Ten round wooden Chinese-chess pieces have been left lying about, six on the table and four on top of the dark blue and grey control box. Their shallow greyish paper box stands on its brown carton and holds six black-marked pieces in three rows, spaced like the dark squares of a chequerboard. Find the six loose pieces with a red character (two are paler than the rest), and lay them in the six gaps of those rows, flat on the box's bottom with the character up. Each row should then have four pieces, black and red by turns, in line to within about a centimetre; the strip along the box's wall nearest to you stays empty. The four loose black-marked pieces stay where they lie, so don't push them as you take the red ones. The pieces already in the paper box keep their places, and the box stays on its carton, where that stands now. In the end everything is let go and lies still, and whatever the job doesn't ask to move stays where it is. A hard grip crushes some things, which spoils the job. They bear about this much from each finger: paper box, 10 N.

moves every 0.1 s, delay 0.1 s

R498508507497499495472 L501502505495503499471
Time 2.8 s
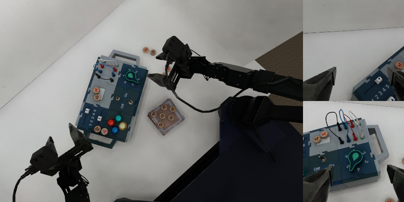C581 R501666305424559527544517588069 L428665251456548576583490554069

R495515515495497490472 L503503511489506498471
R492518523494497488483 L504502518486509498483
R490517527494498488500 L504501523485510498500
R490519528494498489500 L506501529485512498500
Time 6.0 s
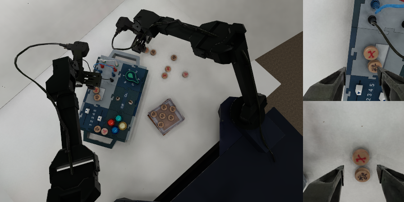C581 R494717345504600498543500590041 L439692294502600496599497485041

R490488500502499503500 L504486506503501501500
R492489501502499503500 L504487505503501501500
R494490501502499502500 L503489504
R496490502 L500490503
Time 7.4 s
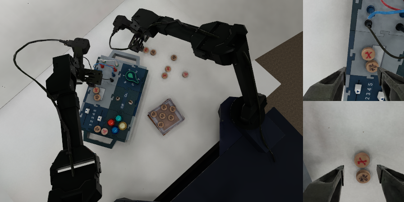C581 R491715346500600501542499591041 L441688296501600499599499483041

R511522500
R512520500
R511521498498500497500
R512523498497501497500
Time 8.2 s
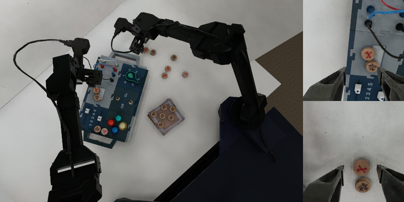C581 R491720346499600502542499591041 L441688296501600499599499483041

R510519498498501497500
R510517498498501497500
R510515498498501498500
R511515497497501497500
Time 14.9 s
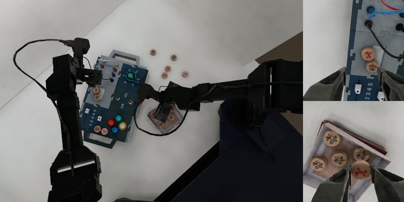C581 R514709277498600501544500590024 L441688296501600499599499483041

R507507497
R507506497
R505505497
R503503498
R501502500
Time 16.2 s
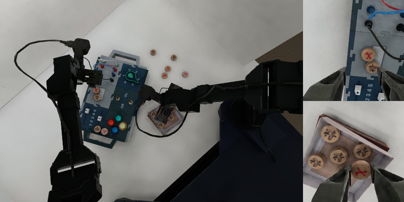C581 R517711274501600501544499590024 L441691295501600499599499483041

R502504492 L507520496
R501505497 L506521495
R500505499 L505521495
R500504499 L506520495
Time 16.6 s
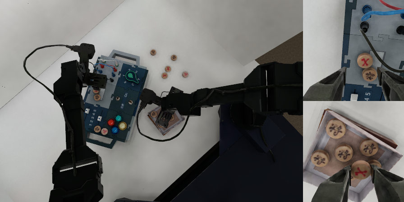C581 R517713273501600501544499590024 L443697294500600500599500483041

R500503499 L504517496
R500503499 L503516496
R500503499 L502516497
R500504499 L501517497
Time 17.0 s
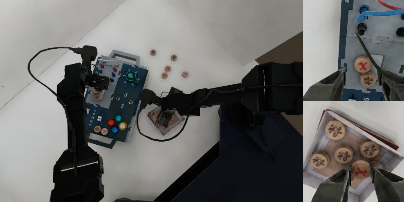C581 R517714273501600501544499590024 L444699294500600501599500483041

R500504499 L501517496
R500503499 L501517496
R500503499 L501517496
L501514496
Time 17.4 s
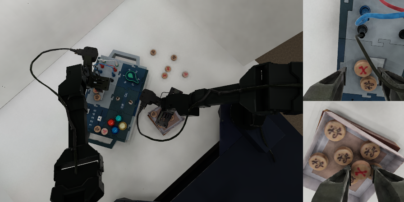C581 R517715273501600500544499590024 L444702294500600501599500483041

L501510496
L501510496
L501509496
L501509496
L501509496
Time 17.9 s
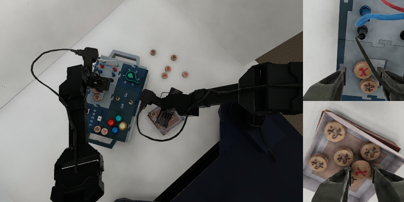C581 R517715273501600501544499590024 L444703294500600500599500483041

L501507497
L501504498
L501502499
hold
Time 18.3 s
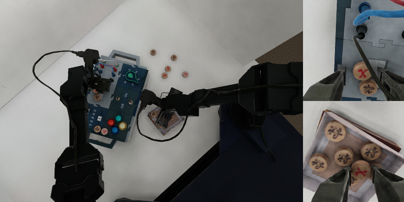C581 R517715272501600501544499590024 L444704293501600499599499483041

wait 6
R501503500
R500506500
R500506500
R500503500
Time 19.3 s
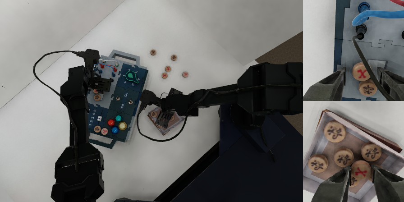C581 R517717272501600500544499590024 L444705293501600499599499483041

hold
hold
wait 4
R500500500500500500514 L499499500500500500477
R500500501500500500505 L500500500500500500477
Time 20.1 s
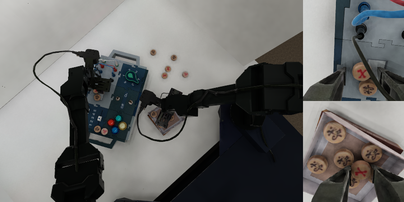C581 R517717272501600500544499590028 L444705293501600499599499483032

L499500500500500500487
L499500501500500500495
L500500501500500500495
L500500501500500500495
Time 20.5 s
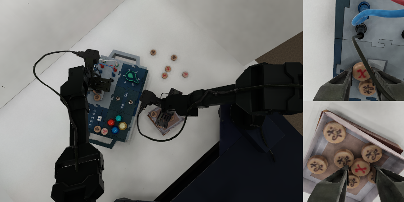C581 R517717272501600500544499590029 L444705293501600498599499483024

L499500501501500500505
R500486500 L499486505
R500473500 L498473508
R505470513500492501500 L507466503500506500500
R509474525500484502500 L517465497501511500500
R507483523500489502500 L516471498502510500500
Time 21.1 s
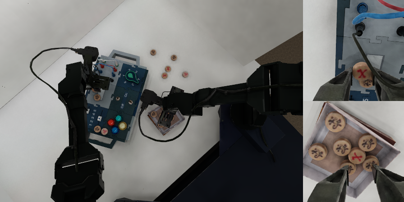C581 R520709275502600501533499594029 L446698293501600497598498479024

R512490526500491501512 L523478494502510500500
R515493529500488501512 L528484488501510500500
R518494535500487501507 L533485486501511500500
R520495538500487501500 L537487486502512500500
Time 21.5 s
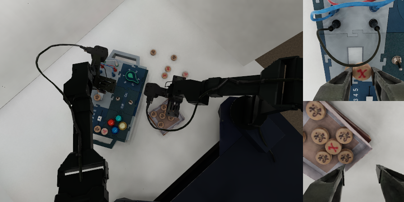C581 R525707285501600500518499598040 L454693291501600497595498467024

R520496538500487501500 L538491484502512500500
R520497536500488501500 L536493484502512500500
R520498536500487501500 L536496484502512500500
R520499536500486501500 L537498483501512500500
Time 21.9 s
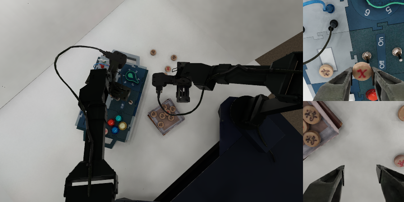C581 R532707298501600500499500600040 L467693286500600498589499455024

R520499536500487501500 L536500483501512500500
R520499537500487501500 L537501483501512499500
R519500537500486501500 L537503482501512499500
R515499535500488501500 L534503483501511500500
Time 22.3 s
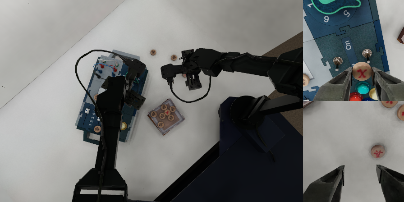C581 R540707310501600500479501598040 L479694280501600498582498443024

R512500529500494501500 L535506484501512500500
R510500525 L536508483501513500500
R508500521 L532509484501512500500
R503499514 L532511484501512500500
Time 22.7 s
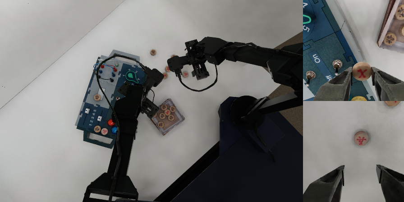C581 R544707318501600500473501596040 L491698275500600498574498432024

R500499508 L530513485501512499500
R498499504 L526514486500511500500
R498499504 L519515489500510500500
R498499503 L513516491500509500500
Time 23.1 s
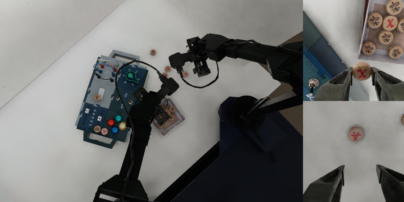C581 R545708319501600500474501596040 L501702272500600500564499424024

R498498503 L509518491499508500500
R499499502 L506516492499506500500
L505514493498505500500
L503512493498503500500
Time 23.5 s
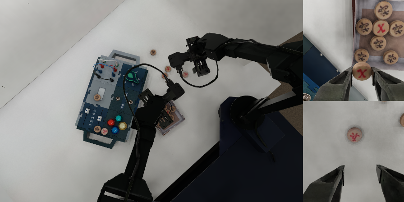C581 R545707320500600500474500597040 L503706271501600500559500419024

L502512492
L501512491
L501512491
L501512491
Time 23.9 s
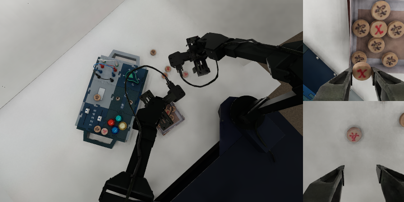C581 R545707320500600500474500597040 L503709270501600500558499418024

L501509492
L501506494
L500505494
L501504495
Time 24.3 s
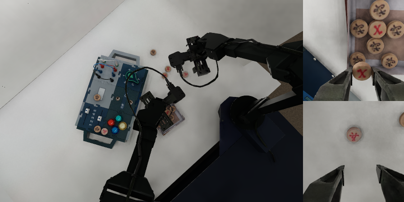C581 R545707320500600500474500597040 L504710269501600499558499418024

L501504495
L500504495
L500504496
L500502497
L501501498
L500500500
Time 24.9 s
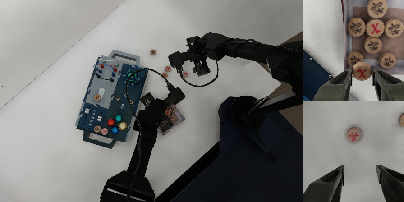C581 R545707320500600500474500597040 L504711268501600498557498418024

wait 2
L502501497
L504503494
L505503490
L506503491
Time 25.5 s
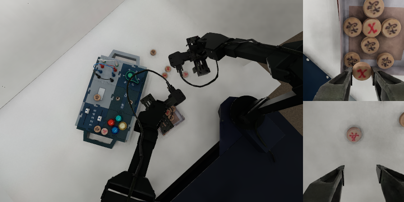C581 R545707320500600500474500597040 L505712266500600498557498418024

L504500494
L502500498
L501502500
L501504500
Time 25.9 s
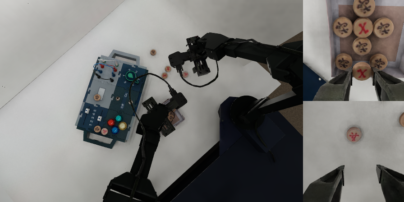C581 R545707320500600500474500597040 L506713264500600498556498418024

L501506500
L500506499
L500505499
L500503498
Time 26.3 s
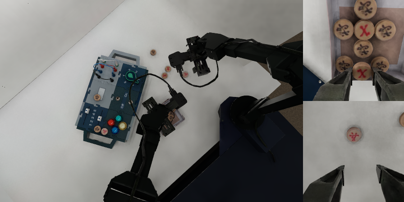C581 R545707320500600500474500597040 L506715265501600499557499418024

hold
hold
hold
L500504499
L500507500
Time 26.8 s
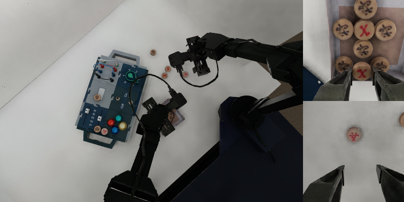C581 R545707320500600500474500597040 L506715264501600498557498418024

L500506500
L500503499
hold
hold
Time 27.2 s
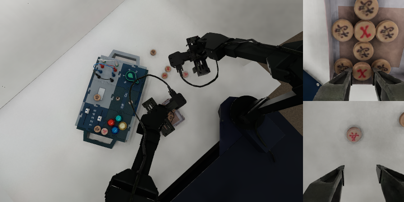C581 R545707320500600500474500597040 L506717264500600498557498418024

hold
hold
R494509496 L500500500500500500514
R488518493 L501500500500500500505
R489517492 L500486500
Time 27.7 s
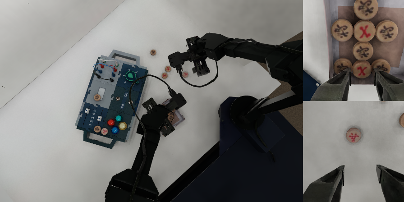C581 R543710320500600500475500597040 L506717264501600498557498418032

R493511493 L499473501
R498506495 L489464501501505500500
R499505495 L478462502503509499500
R500504495 L480473502503507499500
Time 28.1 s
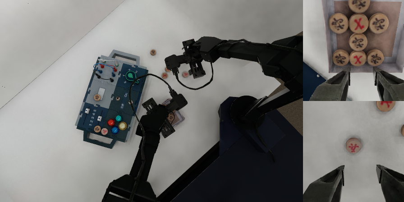C581 R541712319500600500474500597040 L504709263500600497552497414029

R499504495 L472479499502506500505
R499505495 L467481497501508500505
R499505494 L463479496501508500500
R499504495 L459480497501507500500
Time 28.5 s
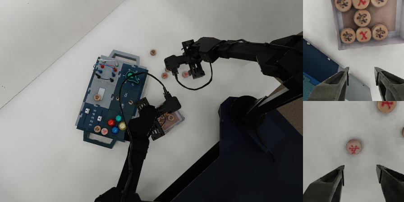C581 R541713319500600500474500597040 L494703261500600497543498410033

R500504495 L459481495501508500500
R500504494 L460482495501508500500
R499505494 L460483495501508500500
R499505494 L459484494501508500500
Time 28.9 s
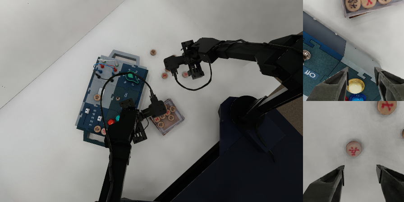C581 R540713319499600500474499597040 L481698259501600498533498406033

R500505494 L459485494501508500500
R500504494 L458486494501508500500
R500505494 L459488494501508500500
R500504494 L462489494501507500500
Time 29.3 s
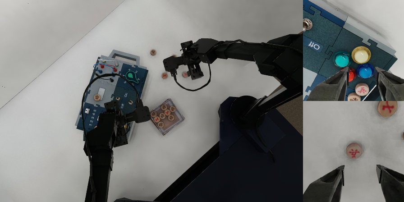C581 R540714319499600500474499597040 L467694257501600498522498402033

R500504494 L473491496501504500500
R501504494 L478495496500505500500
R501504495 L480497496500506500500
R501504494 L480498497500506500500
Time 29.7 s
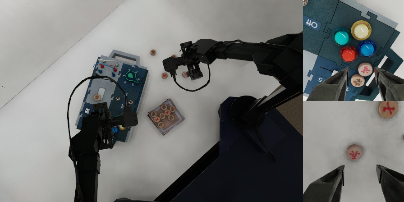C581 R539714318499600500474499597040 L459693255501600498514498401033

R500504494 L481499497501505500500
R500503495 L486499498501503500500
R500502497 L491501497
R501502498 L495504497
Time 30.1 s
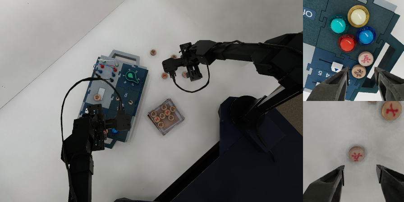C581 R539715317500600500474500597040 L455693254501600498510498400033

R501503498 L496505496
R500503498 L497506496
R500502498 L496507496
R500501498 L497505497
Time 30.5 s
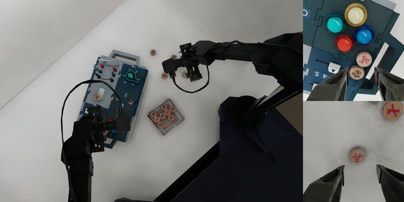C581 R539716317500600500474500597040 L454695253501600499510499400033

L497503498
L497502498
L497502499
L497501499
L497501499
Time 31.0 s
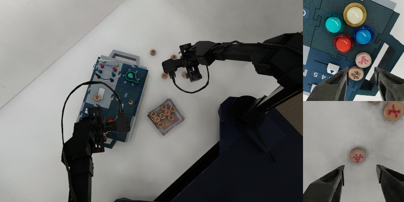C581 R539716317500600500474500597040 L454696253501600499510499400033

L498501499
hold
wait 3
R499507499
R498513499
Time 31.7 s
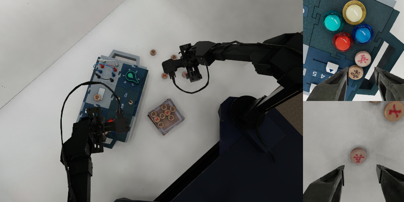C581 R539716317500600499474501597040 L454696253501600499510499400033

R498514498
R498510499
R499509499
R499508500
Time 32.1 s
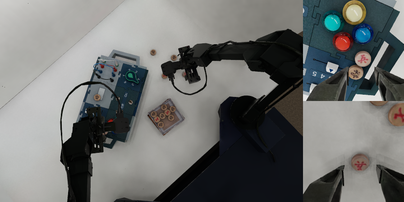C581 R538721316500600499474501597040 L454696253501600499510499400033

R500508500
R500507500
R500507500
R500507500
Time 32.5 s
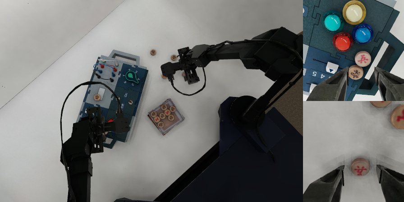C581 R538723316500600499474501597040 L454696253501600499510499400033

R500504500
hold
hold
hold
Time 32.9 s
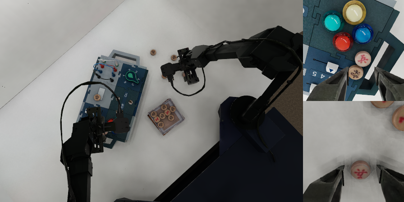C581 R538724316500600499474500597040 L454696253501600499510499400033

R500500500500500500478
R500500500500500500478
R500500501500500500487
R500500501500500500495
